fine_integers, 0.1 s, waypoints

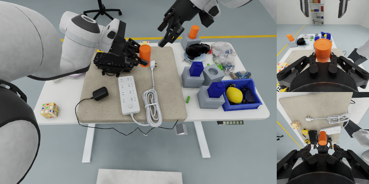R 560 -53 350, 3 52 -86, -100 2 -2, 85. L 561 2 239, 0 -87 -50, -100 0 0, 45. Camera 92 13 691, 54 2 -84, 4 -100 0
56029,-5282,35010,-18918,19218,5088,8495,56128,230,23880,15834,-15770,9161,4538

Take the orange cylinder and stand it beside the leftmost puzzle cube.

54424,-9885,37482,-19326,19286,5081,8500,55970,1243,23766,15799,-15808,9105,531
